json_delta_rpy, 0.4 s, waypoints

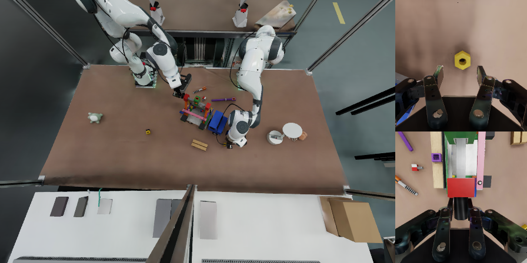R 352 -95 282, 4 18 -98, 91 -42 -4, 24. L 641 257 69, 1 -2 -100, 100 7 1, 51. Camera 877 25 1053, -31 0 -95, -2 100 0

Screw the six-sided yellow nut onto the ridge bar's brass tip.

{"right": {"position": {"x": -0.2, "y": 0.5, "z": 0.1}, "rotation": {"roll": 0.1, "pitch": 0.0, "yaw": 0.0}, "grip": 0.00}, "left": {"position": {"x": 8.9, "y": 3.9, "z": -17.4}, "rotation": {"roll": 1.4, "pitch": 0.3, "yaw": 0.6}}}
